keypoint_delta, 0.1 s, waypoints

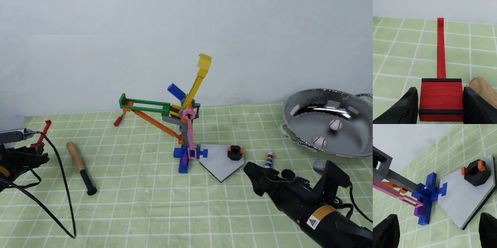R 129 419 266, -41 35 84, 71 70 5, 60. L -444 457 391, -11 44 89, 99 0 13, 33. Camera 547, -5 70 71, 100 7 0

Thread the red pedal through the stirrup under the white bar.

R499498499494499497502504500 L540482496480510490546511500
